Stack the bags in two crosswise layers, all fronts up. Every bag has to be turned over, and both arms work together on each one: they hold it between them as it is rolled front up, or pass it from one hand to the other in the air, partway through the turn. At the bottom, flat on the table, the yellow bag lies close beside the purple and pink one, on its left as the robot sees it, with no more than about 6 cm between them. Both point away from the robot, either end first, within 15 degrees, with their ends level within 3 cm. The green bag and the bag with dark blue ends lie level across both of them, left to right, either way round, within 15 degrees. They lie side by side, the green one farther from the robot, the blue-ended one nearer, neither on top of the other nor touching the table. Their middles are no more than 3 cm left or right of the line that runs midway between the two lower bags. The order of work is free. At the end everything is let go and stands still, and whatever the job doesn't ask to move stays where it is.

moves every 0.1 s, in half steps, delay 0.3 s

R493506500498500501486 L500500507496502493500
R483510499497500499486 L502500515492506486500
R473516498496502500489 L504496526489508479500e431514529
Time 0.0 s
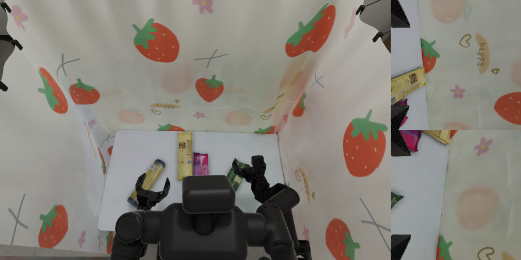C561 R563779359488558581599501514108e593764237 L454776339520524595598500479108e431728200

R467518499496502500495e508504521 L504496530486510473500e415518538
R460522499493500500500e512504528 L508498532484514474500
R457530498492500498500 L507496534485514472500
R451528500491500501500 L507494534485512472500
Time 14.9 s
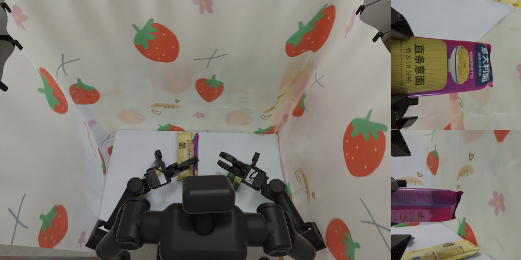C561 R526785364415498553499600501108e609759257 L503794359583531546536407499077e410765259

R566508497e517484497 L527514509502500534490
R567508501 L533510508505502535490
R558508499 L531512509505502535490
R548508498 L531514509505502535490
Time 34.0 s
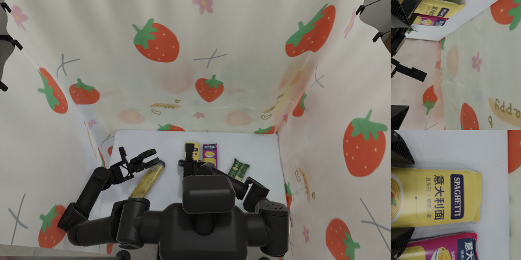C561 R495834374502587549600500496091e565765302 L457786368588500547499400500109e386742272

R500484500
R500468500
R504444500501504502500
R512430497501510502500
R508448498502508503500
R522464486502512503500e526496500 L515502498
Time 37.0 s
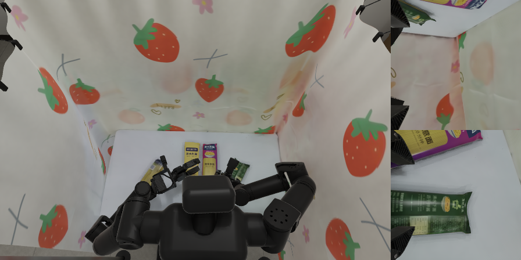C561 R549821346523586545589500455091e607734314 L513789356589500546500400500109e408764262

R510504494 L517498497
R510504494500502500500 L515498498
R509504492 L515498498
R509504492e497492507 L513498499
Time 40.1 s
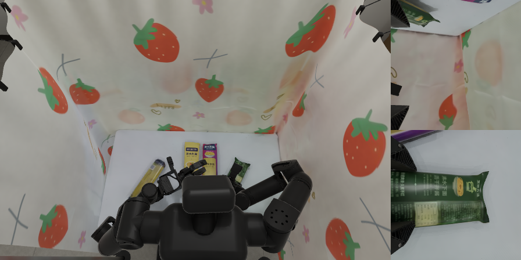C561 R553826343524587543587501450074e606732316 L520789355589500546500400500109e413767262

R496454509516490530490
R495456510516492530490
R490460513515492533490
R488462515515492533490
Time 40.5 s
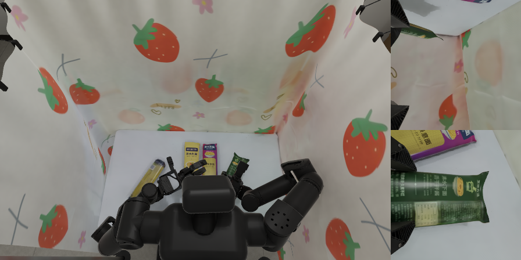C561 R551815345506585552588520458074e614724312 L520789355589500546500400500109e413767262

R489462516513492532490
R484464517513490532490
R483464522515492533490
R481468523513492532490
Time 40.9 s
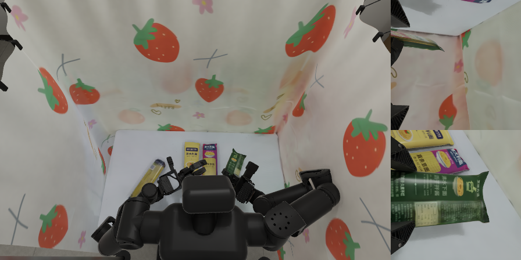C561 R547808347481578560583545467074e626718299 L520789355589500546500400500109e413767262

R481470526511492533490e521488447
R480468533514492534490e516492457
R479472531511492533490
R476478529511490533490
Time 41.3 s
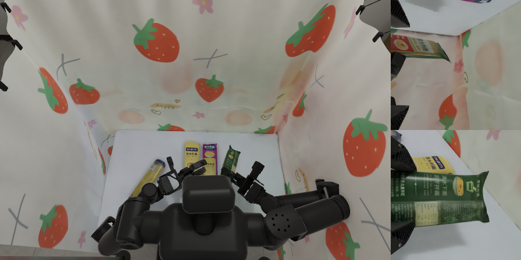C561 R541802351458565564571567478074e632714289 L520789355589500546500400500109e413767262

R475476532511490533490
R476480529509490534490
R475480527509490534490
R476482526508490532490
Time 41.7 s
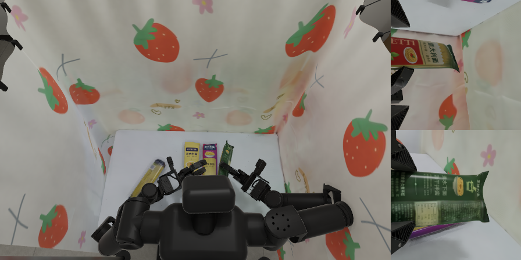C561 R536797356439547564552585488074e633713285 L520789355589500546500400500108e413767262

R484488517504494518490
R487490513503494517490
R482484513506492525490
R486486516506494522490e491518512
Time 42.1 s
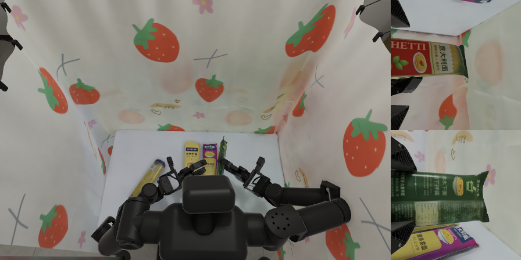C561 R532794360427530562534594494074e631715289 L520789355589500546500400500109e413767262

R487486513504492526490e490522513
R487482510503492531490
R490484511503492528490
R494486506503492524490
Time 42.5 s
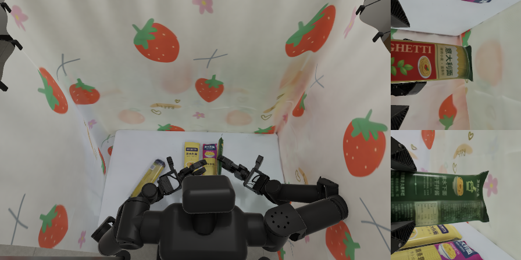C561 R529791362420514558516599498074e629717292 L520789355589500546500400500108e413767262

R499492506503496512490
R499496506
R498494504
R498492504
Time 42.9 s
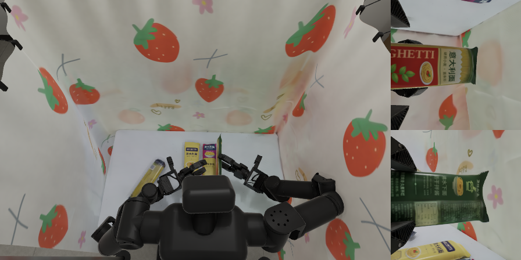C561 R528789363416501554501600500074e627720295 L520789355589500546500400500109e413767262

R498492504
R498492504
R498494501
R498496501
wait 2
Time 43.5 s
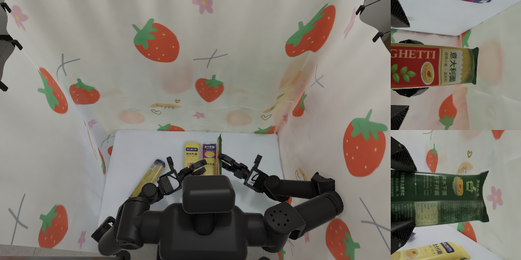C561 R528789363416500554500600500074e627721296 L520789355589500546500400500108e413767262

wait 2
L514500501
L531500500
L547500499498502501500
L553502498
L548500498
L541502498
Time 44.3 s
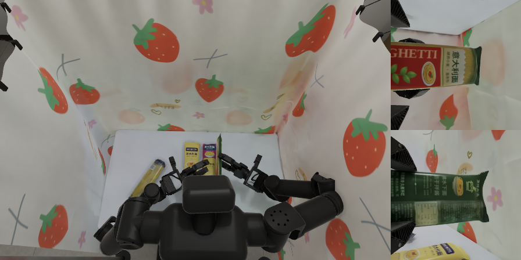C561 R527789363416500554500600500074e627721296 L525789355589501546501400500108e416769262

L529504501500500500460
L522504501500500500460
L510504501500500500460
L503502501500500500469
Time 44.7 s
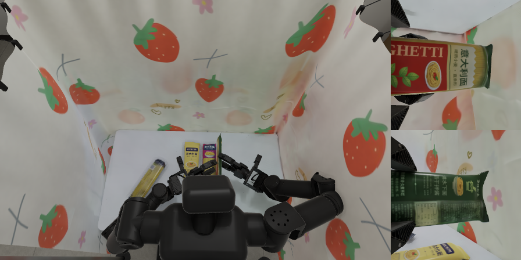C561 R527789363416500554500600500074e627721296 L534788355589500546500400500104e422771263

L500502500500500500484
L500502500500500500484
R502502499499500498534 L500502500500500500484
R502502499499500498534
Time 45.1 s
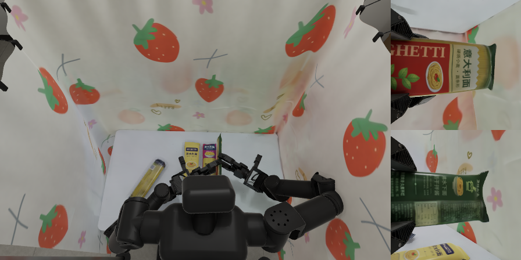C561 R527788363416500554500600501074e627720296 L535789355589500546500400500074e423772264

R518502498500500500529
R538506498499500498512 L498492501
R563506499 L496494505500506504490
R575504501 L493494507501510509490
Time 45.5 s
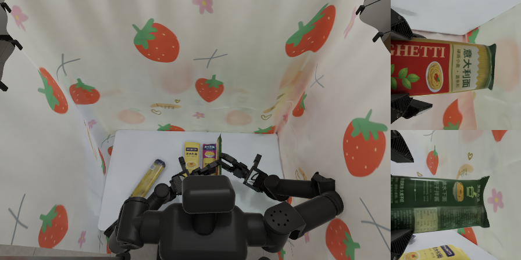C561 R527787363416498554499600501105e628720295 L535790355589501546501400500074e423772264

R555508501 L492492510501508506490
R548506501 L488496512503512512490
R555504497 L485504514503520520490
R564506501 L476504526507526524490
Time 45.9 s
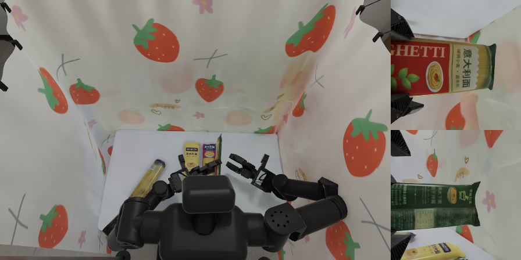C561 R539787363416499554499600501108e630717291 L534790356591505542505400500074e420771269

R557506500 L475502527509528525490
R547506499e509498476 L476504529510526527490
R542506500e507500477 L476504526511526526490
R537508499 L476504526511528526490
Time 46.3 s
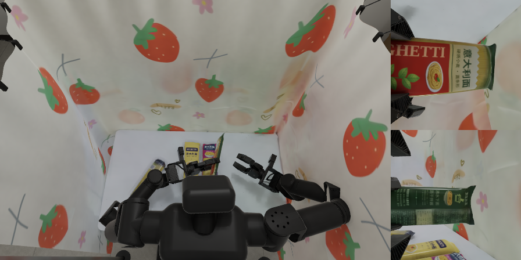C561 R548786362415499553499600501108e632715287 L530792358595520525522402495074e416767281

R534508498 L476504526513528525490
R528508497 L477504528515526524490
R525506499 L477508528515526524490
R521506499 L479506527515526521490
